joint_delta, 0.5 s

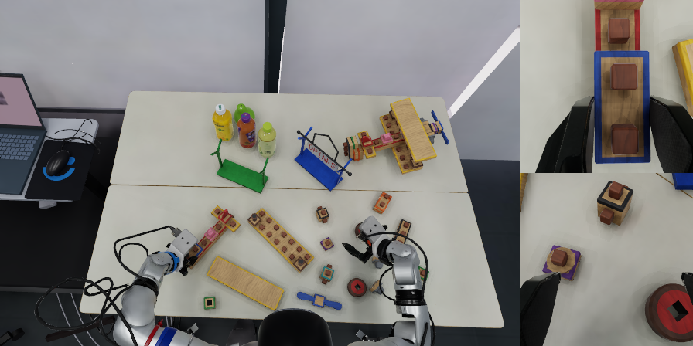R joints -26 -47 2 6 16 36 55, 326 -205 78, 54 53 -65, 70 -71 -1, 82. L joints 91 124 57 11 -80 4 -29, 268 266 52, 39 -32 -86, -63 -77 1, 31. Camera 41 49 1048, 44 2 -90, 2 -100 -2

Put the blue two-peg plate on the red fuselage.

R500500500500500500500499 L521515490510497492503485
